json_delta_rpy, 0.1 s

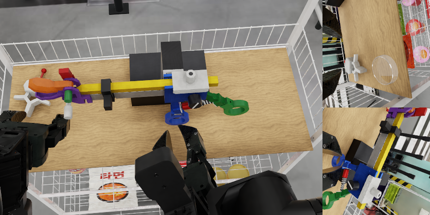R 473 -3 170, 86 4 -51, 25 -91 34, 19. L 562 252 96, 71 2 -71, 10 99 13, 60. Camera 239 38 774, 43 -3 -90, -8 -100 0

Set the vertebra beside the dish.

{"right": {"position": {"x": 0.2, "y": -5.1, "z": -3.1}, "rotation": {"roll": -1.2, "pitch": -0.7, "yaw": -0.3}, "grip": 0.19}, "left": {"position": {"x": 6.3, "y": 3.6, "z": -1.8}, "rotation": {"roll": 0.1, "pitch": -0.1, "yaw": -0.3}, "grip": 0.65}}
